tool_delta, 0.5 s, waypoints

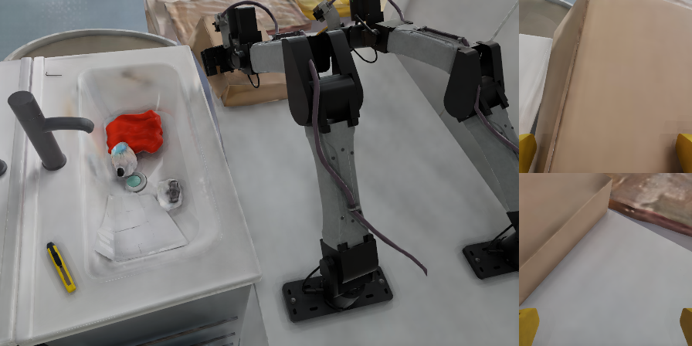R 200 595 902, -66 54 53, 62 -1 78, 94. L -27 592 809, -27 58 77, 91 -10 39, 94. Camera 670, 7 80 59, 100 -9 0

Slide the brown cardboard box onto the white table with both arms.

R469487532497498504500 L505509503494497495500
